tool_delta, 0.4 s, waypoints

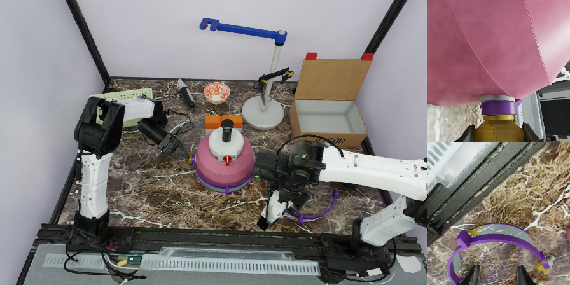R 204 717 275, 5 100 0, -72 4 70, 34. L -95 767 460, 78 32 -54, 2 -87 -49, 41. Camera 863, 0 83 56, 100 0 0

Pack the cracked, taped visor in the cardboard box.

R466434534498504561499 L500500500500500500489
